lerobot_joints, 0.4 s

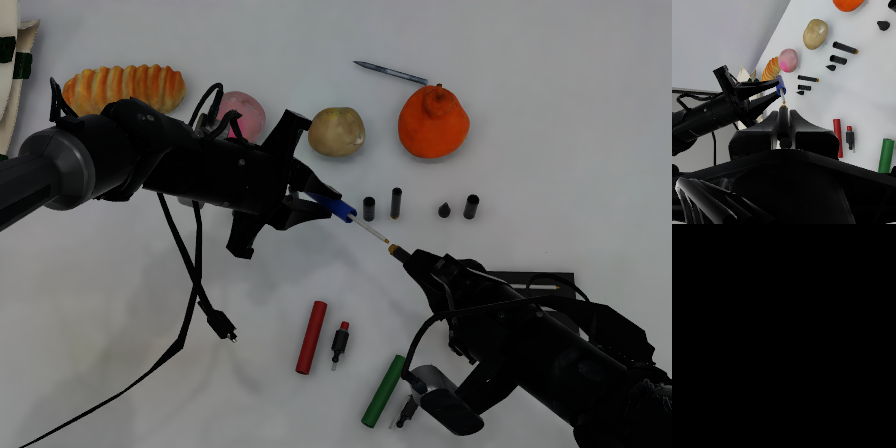R joints 45 90 -21 12 -36 -111, 263 -55 202, 69 58 -43, -15 -47 -87, 10. L joints -21 114 -67 -62 37 -22, 360 40 154, 16 -68 -71, -70 43 -57, 14. Camera -1 6 841, 44 2 -90, 0 -100 -3
{"right_j1.pos": 45.0, "right_j2.pos": 90.1, "right_j3.pos": -21.2, "right_j4.pos": 11.8, "right_j5.pos": -36.0, "right_j6.pos": -110.6, "right_grip.pos": 10, "left_j1.pos": -21.0, "left_j2.pos": 114.1, "left_j3.pos": -66.6, "left_j4.pos": -62.2, "left_j5.pos": 37.2, "left_j6.pos": -21.9, "left_grip.pos": 14}

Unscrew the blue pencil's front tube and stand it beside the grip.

{"right_j1.pos": 46.0, "right_j2.pos": 85.8, "right_j3.pos": -19.0, "right_j4.pos": 13.4, "right_j5.pos": -34.5, "right_j6.pos": -111.1, "right_grip.pos": 0, "left_j1.pos": -21.0, "left_j2.pos": 114.5, "left_j3.pos": -67.1, "left_j4.pos": -62.0, "left_j5.pos": 39.1, "left_j6.pos": -22.1, "left_grip.pos": 0}
